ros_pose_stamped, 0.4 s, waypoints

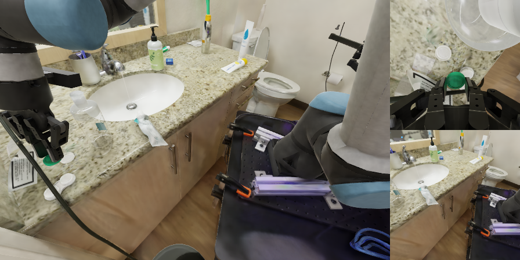R 633 196 76, 3 28 -96, -99 11 0, 28. Camera 302 347 358, 8 -70 -71, -99 -16 4
pose: {position: {x: 0.6331, y: 0.1962, z: 0.0762}, orientation: {x: -0.661, y: 0.737, z: 0.093, w: 0.104}}
gripper: {position: 0.0283}

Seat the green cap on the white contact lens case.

pose: {position: {x: 0.6110, y: 0.2170, z: 0.0567}, orientation: {x: -0.497, y: 0.857, z: 0.071, w: 0.120}}
gripper: {position: 0.0001}
